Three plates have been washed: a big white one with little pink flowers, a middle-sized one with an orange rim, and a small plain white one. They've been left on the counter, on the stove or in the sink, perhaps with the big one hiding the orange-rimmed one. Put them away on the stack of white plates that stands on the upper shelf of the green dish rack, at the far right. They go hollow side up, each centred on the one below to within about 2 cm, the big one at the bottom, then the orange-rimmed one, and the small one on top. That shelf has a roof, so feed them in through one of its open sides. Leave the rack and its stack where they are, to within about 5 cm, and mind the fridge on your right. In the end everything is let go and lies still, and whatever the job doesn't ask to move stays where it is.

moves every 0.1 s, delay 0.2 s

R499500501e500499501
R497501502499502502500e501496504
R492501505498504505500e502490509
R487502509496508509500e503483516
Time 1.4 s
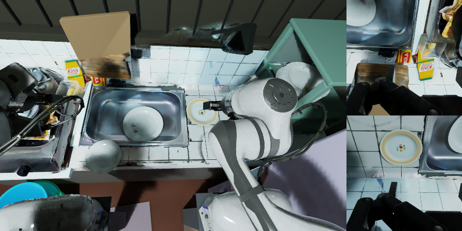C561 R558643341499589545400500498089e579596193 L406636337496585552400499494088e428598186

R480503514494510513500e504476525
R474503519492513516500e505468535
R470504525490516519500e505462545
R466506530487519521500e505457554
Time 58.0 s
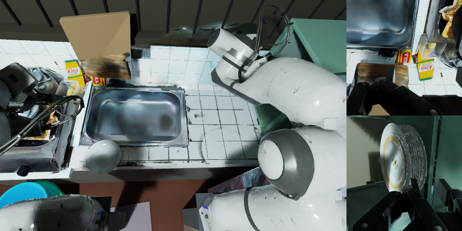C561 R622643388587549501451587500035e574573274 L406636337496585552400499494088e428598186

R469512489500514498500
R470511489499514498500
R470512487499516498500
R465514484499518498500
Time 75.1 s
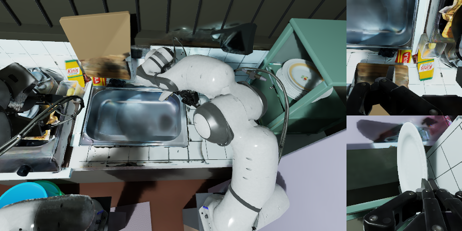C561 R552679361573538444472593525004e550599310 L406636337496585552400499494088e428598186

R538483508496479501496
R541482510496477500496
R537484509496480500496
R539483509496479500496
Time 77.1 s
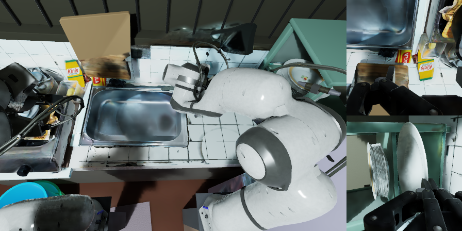C561 R588665374593536501464593502004e565576282 L406636337496585552400499494088e428598186

R504497505497497499496
R503497505497497499496
R503497504497497500496
R502498503
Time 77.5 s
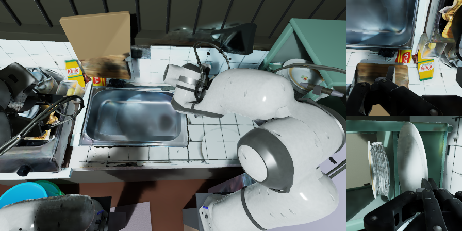C561 R589664375593536502464593500004e565575281 L406636337496585552400499494088e428598186

R501498501
hold
hold
hold
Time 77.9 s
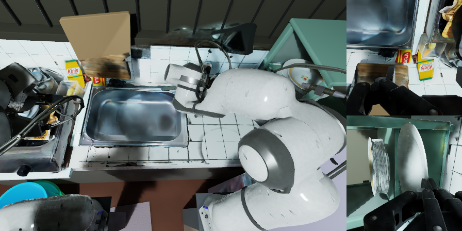C561 R589664376593536503464593498004e566575280 L406636337496585552400499494088e428598186

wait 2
R507495503501500499496
R515490506501499498496
R532479512502497498496
R546471515502495498496
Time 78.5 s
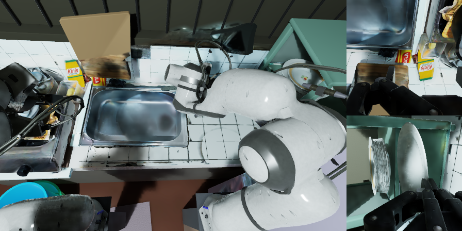C561 R591663376594535504465594498004e567575279 L406636337496585552400499494088e428598186

R550468515501495498496
R549470513501495498496
R543474511501495498496
R540479511501496499496
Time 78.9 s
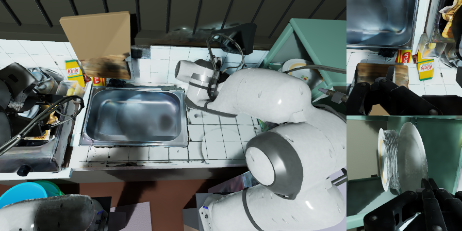C561 R604654382594532509468595498004e570573276 L406636337496585552400499494088e428598186

R540484512501497499496
R541486513
R543490514
R545493515
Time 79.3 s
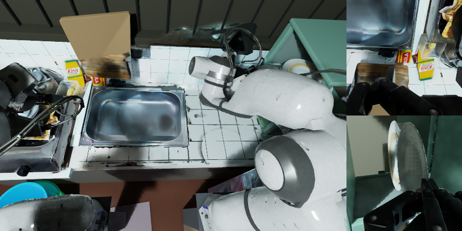C561 R615648385594531513469595498004e573572272 L406636337496585552400499494088e428598186

R544494516
R546495517
R546496518500500501496
R547497518
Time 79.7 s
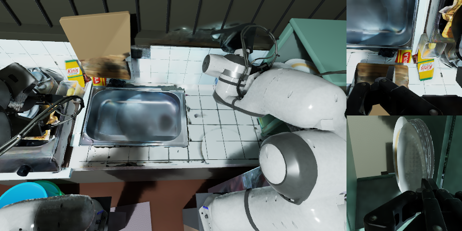C561 R630646388594531514469595498004e576572272 L406636337496585552400499494088e428598186

R548500518
R549501518500501501496
R549503519
R549503519500501501496
